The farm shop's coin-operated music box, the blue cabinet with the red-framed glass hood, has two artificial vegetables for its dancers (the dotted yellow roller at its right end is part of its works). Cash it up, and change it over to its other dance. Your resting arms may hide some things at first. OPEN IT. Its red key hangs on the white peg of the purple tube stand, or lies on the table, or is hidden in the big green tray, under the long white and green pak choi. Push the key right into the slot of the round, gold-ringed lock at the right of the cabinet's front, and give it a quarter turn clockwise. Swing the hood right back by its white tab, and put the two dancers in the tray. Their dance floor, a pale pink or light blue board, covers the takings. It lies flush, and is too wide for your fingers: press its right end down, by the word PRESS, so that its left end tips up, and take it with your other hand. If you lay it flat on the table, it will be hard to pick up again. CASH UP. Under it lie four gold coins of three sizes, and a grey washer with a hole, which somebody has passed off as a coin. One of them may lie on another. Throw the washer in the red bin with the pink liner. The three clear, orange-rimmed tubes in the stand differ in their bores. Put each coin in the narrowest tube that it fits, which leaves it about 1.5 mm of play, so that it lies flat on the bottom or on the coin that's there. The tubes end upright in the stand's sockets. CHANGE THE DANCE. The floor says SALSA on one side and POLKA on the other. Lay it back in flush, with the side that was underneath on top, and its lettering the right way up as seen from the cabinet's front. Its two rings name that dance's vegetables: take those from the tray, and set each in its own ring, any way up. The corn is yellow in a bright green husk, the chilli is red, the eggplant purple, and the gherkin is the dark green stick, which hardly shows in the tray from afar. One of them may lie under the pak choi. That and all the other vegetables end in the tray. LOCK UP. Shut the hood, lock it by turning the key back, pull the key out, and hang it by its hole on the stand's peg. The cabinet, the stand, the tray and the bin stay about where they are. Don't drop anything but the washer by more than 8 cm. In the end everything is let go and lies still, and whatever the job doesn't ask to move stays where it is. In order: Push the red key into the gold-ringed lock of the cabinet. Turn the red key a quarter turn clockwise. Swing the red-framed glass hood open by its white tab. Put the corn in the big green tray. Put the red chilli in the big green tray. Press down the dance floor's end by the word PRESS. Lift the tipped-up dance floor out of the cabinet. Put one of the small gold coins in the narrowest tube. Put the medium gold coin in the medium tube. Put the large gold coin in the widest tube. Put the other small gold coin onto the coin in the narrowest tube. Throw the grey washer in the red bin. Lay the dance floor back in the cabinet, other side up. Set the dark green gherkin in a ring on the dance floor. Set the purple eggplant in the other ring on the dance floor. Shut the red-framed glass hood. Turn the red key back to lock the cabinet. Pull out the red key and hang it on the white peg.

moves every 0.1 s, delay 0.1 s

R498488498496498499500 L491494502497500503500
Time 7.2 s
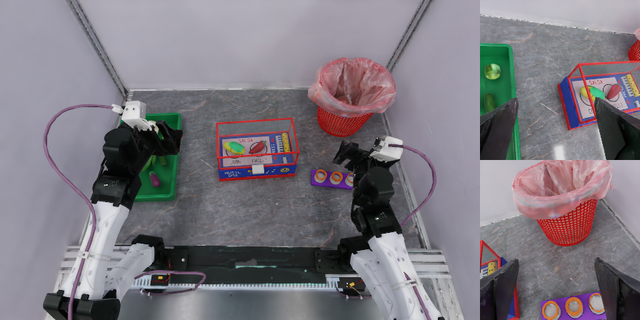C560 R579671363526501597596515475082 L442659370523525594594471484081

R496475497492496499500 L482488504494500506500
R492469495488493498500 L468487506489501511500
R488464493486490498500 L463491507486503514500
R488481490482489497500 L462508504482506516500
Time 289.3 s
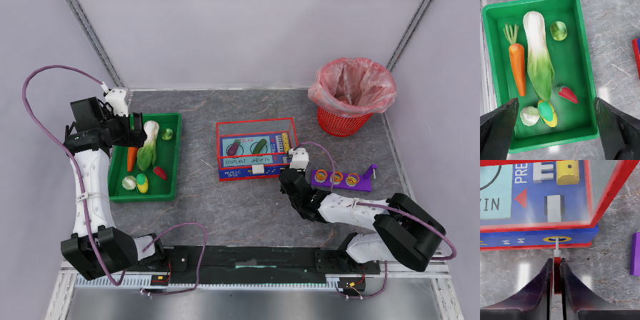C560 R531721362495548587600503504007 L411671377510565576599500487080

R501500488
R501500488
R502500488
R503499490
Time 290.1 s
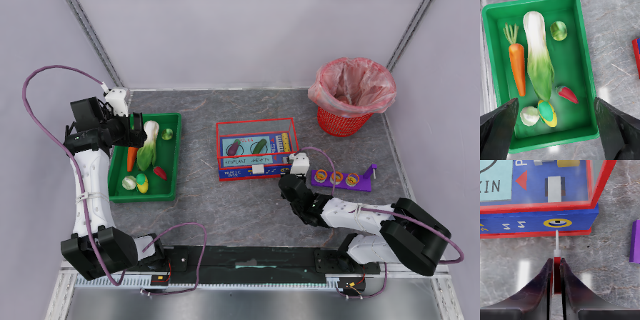C560 R531722358495549587600503504007 L411671377510565576599500487080

R501498497
R501498497
R501498499
hold
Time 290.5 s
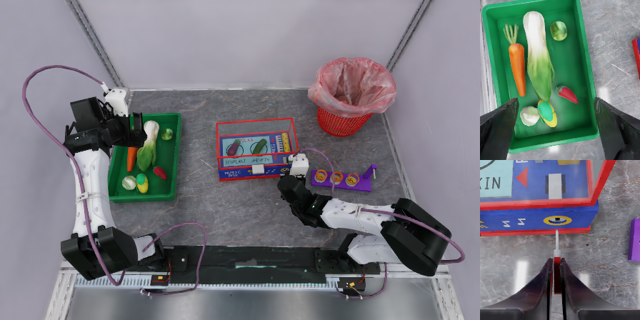C560 R531722357496549587600501504007 L411671377510565576599500487080

hold
hold
hold
hold
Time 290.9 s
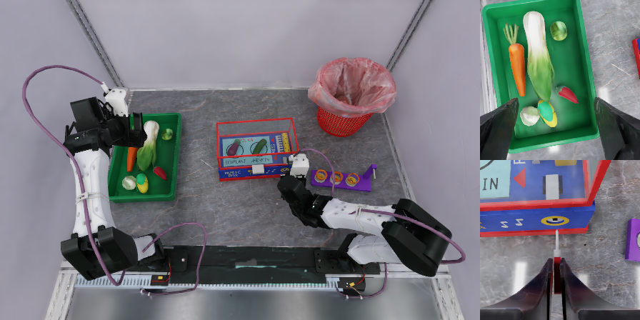C560 R532722357497548587600501503007 L411671377510565576599500487080

R506489499498496498494
R513479499495492496494
R523478497492486492494
R528482497489481489494
R529492494486475485494
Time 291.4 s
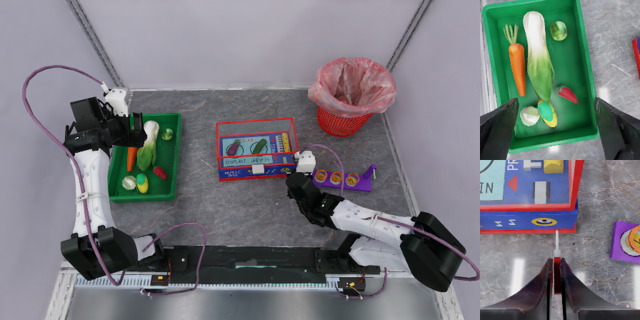C560 R537716357495551586600499507007 L411671377510565576599500487080

R527499491483471484494
R525501490483469484494
R523499489484467485494
R522495489484466486494
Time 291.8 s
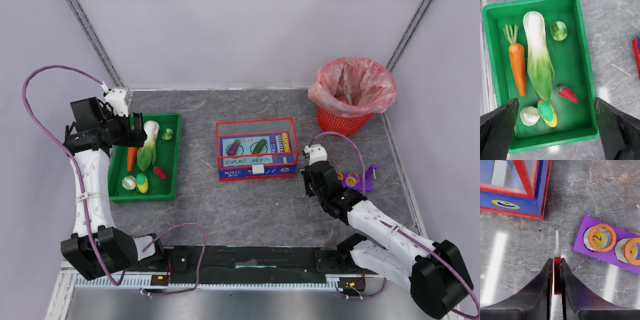C560 R552717354489566575595486526007 L411671377510565576599500487080

R522491489485466488494
R522488490486466489494
R523489490485466489494
R524494489484465489494
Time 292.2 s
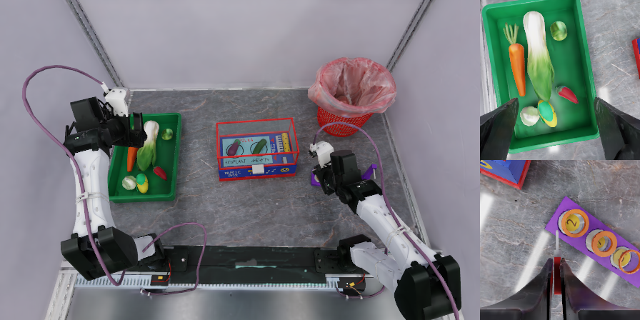C560 R563714351484577561585479548007 L411671377510565576599500487080

R525495488484466489494
R525496488485466490494
R525495488485466491494
R526495489485467491494
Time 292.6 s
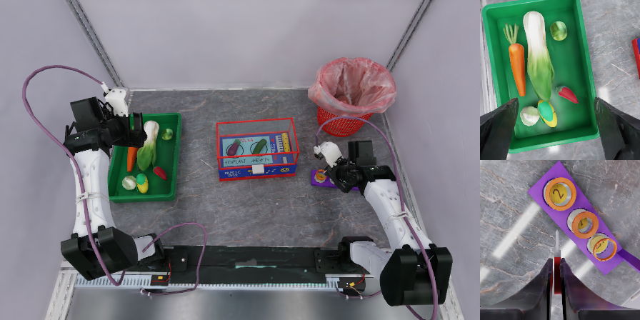C560 R575714347483589543568479570007 L411671377510565576599500487080

R527496490485468492494
R528496489485469492494
R529496489485470492494
R531496490485470491494
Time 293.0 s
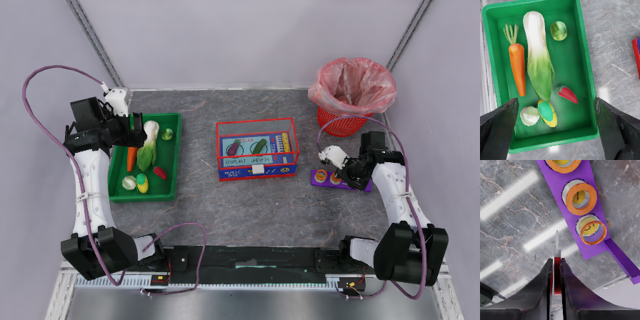C560 R585713345485595527549484585007 L411671377510565576599500487080

R532496490485471491494
R523496492489478494494
R520501494490481496494
R517504497491483497494
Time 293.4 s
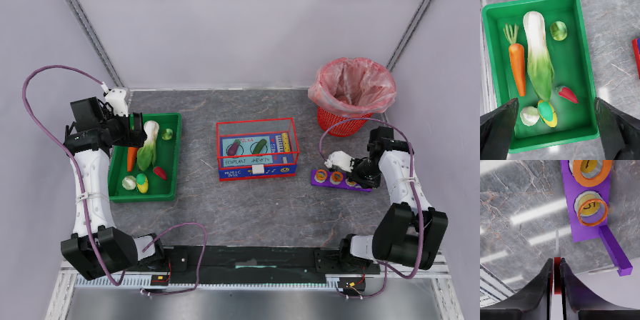C560 R595712343491599512526491596007 L411671377510565576599500487080

R517505500491485497494
R512505505494489499494
R507504508497492501494
R503503510498495502494
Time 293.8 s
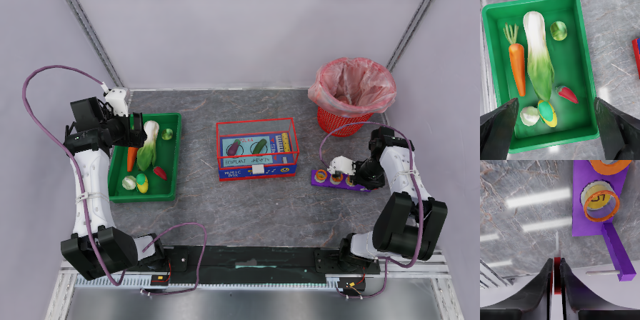C560 R600715343495600504515497599007 L411671377510565576599500487080

R502503512499497503494
R502502513500498503494
R501502514501498503494
R500502514501498503494
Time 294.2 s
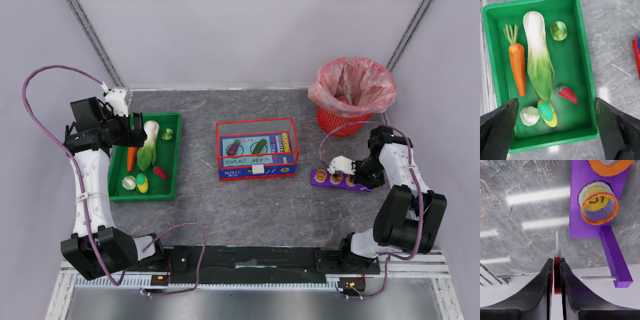C560 R601716345496600502514498599007 L411671377510565576599500487080

R500501511501498503494
R499500509501498503494
R499499507501499503494
R498499506500499504494
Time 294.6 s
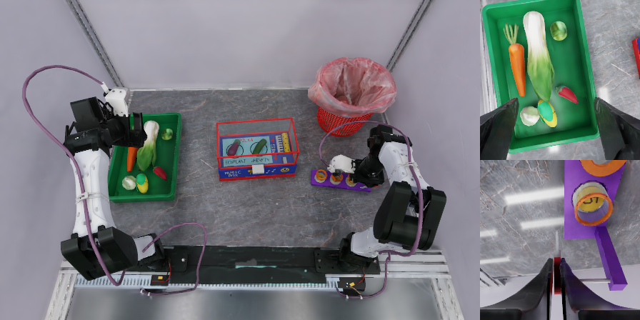C560 R601717346496600503514498599007 L411671377510565576599500487080

R499499505500499504494
R498499505500499504494
R497499504500498504494
R497499501500499504494
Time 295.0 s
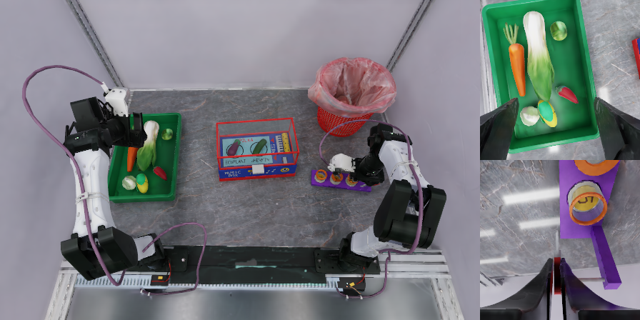C560 R601717348496600504513497599007 L411671377510565576599500487080

R497500499499500503494
R498500497
R498501497
R499500498
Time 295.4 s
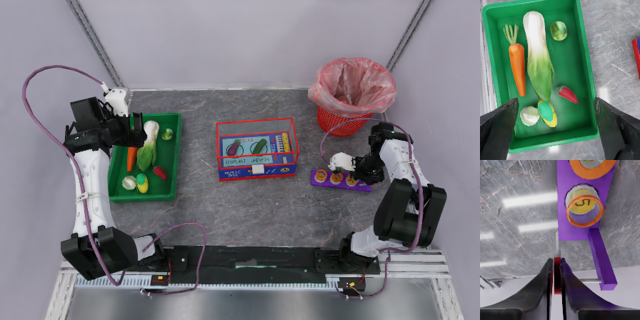C560 R601717348493600504513497599007 L411671377510565576599500487080

hold
hold
hold
hold
